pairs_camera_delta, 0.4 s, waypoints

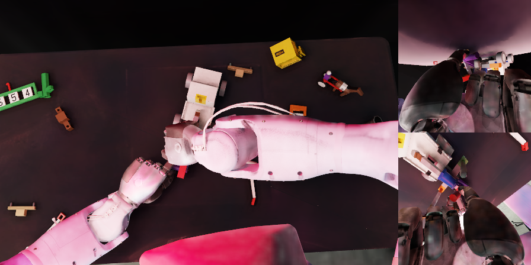R -31 41 842, 5 -4 100, 96 28 -4, 27, tips -52 -70 199, -47 -105 199, -28 -75 101, -8 -76 93, 11 -84 84. L -70 90 928, 46 -27 85, 17 -91 -38, 23, tips -47 79 194, -45 110 193, -28 79 97, -7 80 91, 12 87 82. Camera 946, 0 -20 -98

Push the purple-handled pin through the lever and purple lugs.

R: position x=+0 y=+1 z=-1 rotation rx=-0.1 ry=-0.4 rz=+0.1 grip=-13 thumb thumb_x=+3 thumb_y=-6 thumb_z=-2 index index_x=+2 index_y=+6 index_z=-2 | L: position x=+1 y=+1 z=+1 rotation rx=-0.1 ry=+0.0 rz=+0.5 grip=-23 thumb thumb_x=+3 thumb_y=+5 thumb_z=-2 index index_x=+2 index_y=-5 index_z=-2 middle middle_x=+0 middle_y=+0 middle_z=+0 ring ring_x=+0 ring_y=+0 ring_z=+0
